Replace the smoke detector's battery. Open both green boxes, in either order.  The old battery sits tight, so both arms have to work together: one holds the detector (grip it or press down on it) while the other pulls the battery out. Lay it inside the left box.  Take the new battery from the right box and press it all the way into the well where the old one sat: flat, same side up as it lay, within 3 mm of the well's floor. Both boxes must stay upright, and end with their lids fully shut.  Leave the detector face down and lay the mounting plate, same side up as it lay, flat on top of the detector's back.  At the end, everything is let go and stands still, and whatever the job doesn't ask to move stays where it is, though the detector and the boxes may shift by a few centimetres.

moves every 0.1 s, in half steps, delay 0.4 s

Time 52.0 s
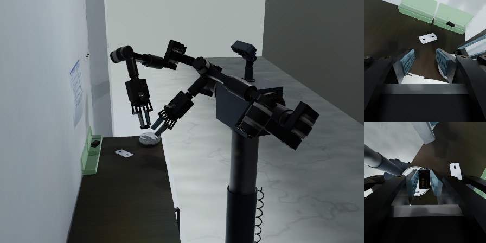C520 R459672715524589462422495438025 L470671692432572488464482591047 E500540

L499498473507496494500
L500498471508496493500
L499498478507498494500
L499498478506498496500
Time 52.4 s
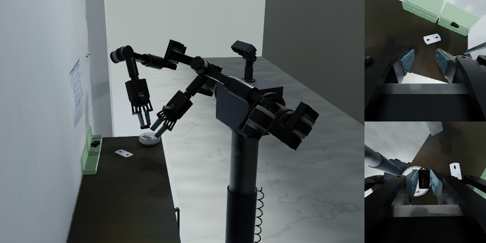C520 R459672715524589462422495438025 L470671686435576491461478589047 E500540

L501498474507496494500
L500498471509496495500
L499498473509496495500
L499498473508496493500
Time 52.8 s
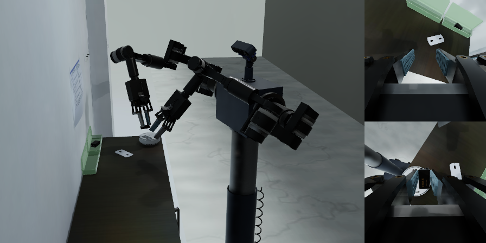C520 R459672715524589462422495438025 L470670681439579493459475588047 E500540

L500498471508496493500
L499500478506496496500
L499500478506498496500
L501498474507498494500
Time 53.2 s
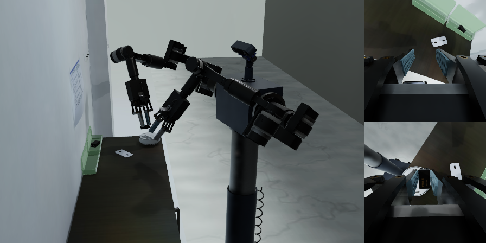C520 R459672715524589462422495438025 L470669675443582497455472585047 E500540

L500498471510496493500
L499498473510496493500
L499498473507496494500
L500498476506496496500
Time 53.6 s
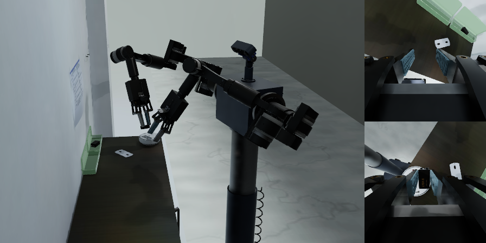C520 R459672715524589462422495438025 L470668670446584500452469582047 E500540

L499498478506498496500
L499500487
L500500489503498497500
L500500485504498495500
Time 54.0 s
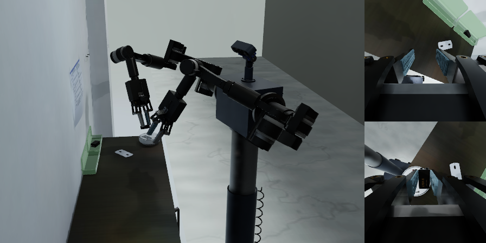C520 R459672715524589462422495438025 L469668664449586503448466579047 E500540

L501500483504498495500
L499500487503498497500
L499500488503498497500
L500500489
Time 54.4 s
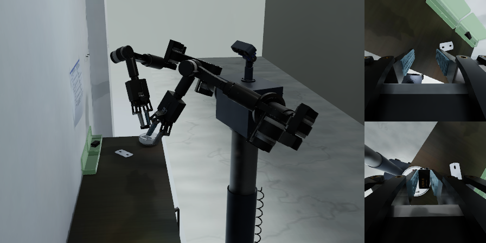C520 R459672715524589462422495438025 L469667661451587506447465577047 E500540

L500500489503498497500
L500500489
L500500491
L499502493503500499500
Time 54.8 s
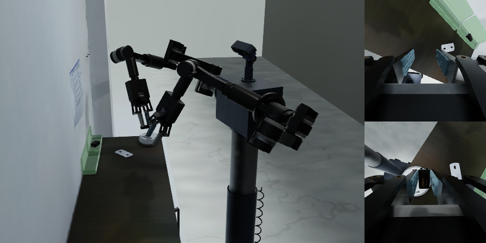C520 R459672715524589462422495438025 L469667659453588507445464576047 E500540

L501502494
L501500494503500499500
L501500494502498496500
L501502494
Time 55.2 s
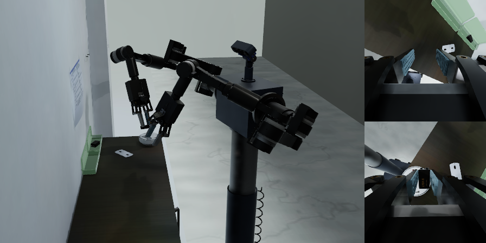C520 R459672715524589462422495438025 L469667657454588508444464574047 E500540

L500502496
L500500496503500499500
L500500496
L500502496
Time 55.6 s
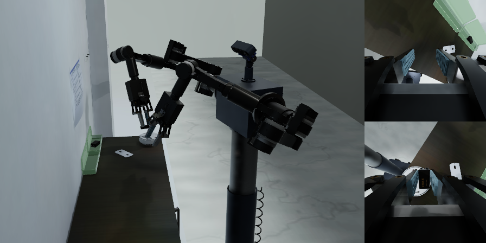C520 R459672715524589462422495438025 L469667655455589509442463573047 E500540

L500502496
L500500496501500498500
L501500494
L500502496503498499500
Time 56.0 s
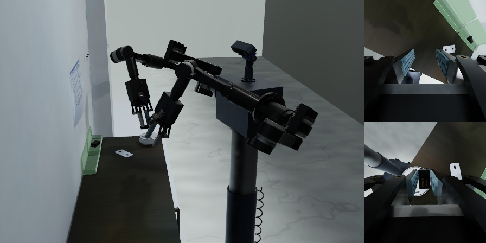C520 R459672715524589462422495438025 L469667654455589510442463573047 E500540

L500502496
hold
hold
hold
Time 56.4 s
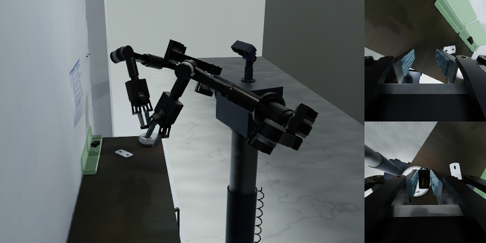C520 R459672715524589462422495438025 L469667653456589511442463572047 E500540

hold
B504503498
B508506496
B512508495
B515510495
B515510494
B515511493
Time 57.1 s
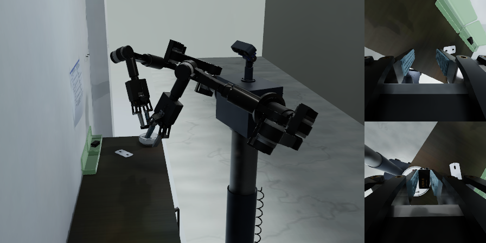C520 R459672715524589462422495438025 L469667653456589511441462572047 E500540

B515511493
B515511493
B515511493
B515510493
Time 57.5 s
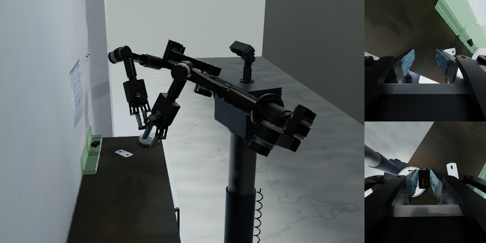C520 R456672712524589462421495439025 L466667650456589511442462572047 E500540

B515510493
B515510493
B515510493
B515511493
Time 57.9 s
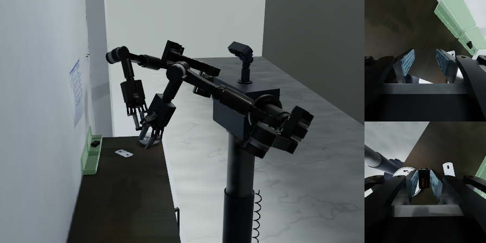C520 R453672710523589462420495440025 L462667648456589512443462573047 E500540

B515511493
B515511493
B515511493
B515510494
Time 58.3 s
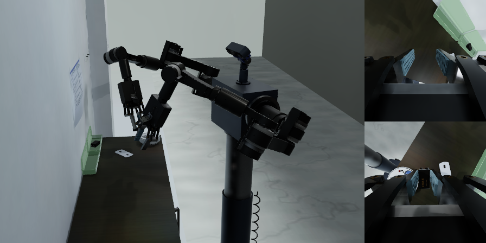C520 R450672708522589461420495441025 L458667645457589513444462574047 E500540

B515510494
B515510493
B515511493
B515511493
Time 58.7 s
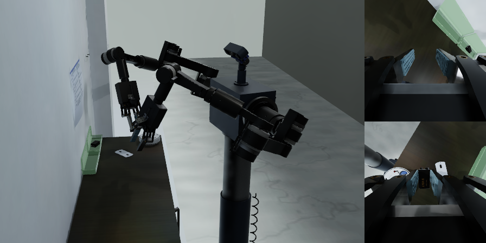C520 R447672705522589461419495442025 L454667643457589513445462575047 E500540

B515511493
B515510493
B515510493
B515510493
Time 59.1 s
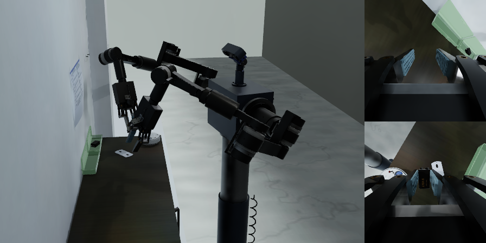C520 R444672703521589461418495443025 L450667640457589514446462575047 E500540

B515511493
B515511493
B515511493
B515511493
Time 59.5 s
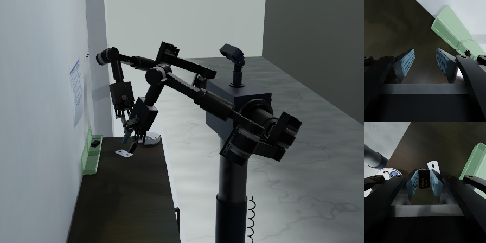C520 R441672701521589461417495444025 L446667638457589514447462576047 E500540

B515510494
B515510493
B515510493
B515511493
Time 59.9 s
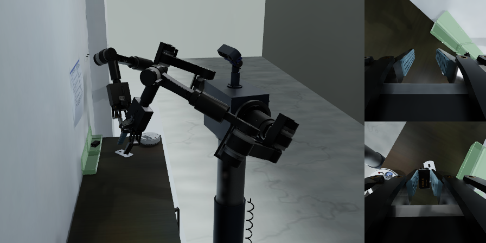C520 R437672699520589460417495445025 L442667636457589515448462577047 E500540

B515511493
B515511493
B515511494
B515510494
